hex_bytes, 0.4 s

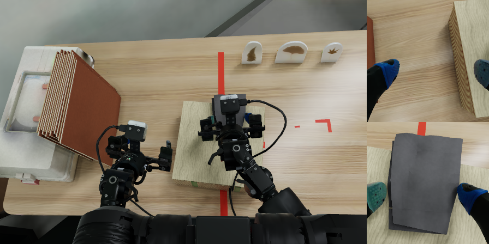R 40 824 344, -2 68 73, 100 -3 5, 83. L -173 788 273, 18 66 72, 97 0 -24, 93. Camera 928, -10 92 38, 99 11 0

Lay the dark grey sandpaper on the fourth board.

7877338F57FF7FA800790800800800800800800001
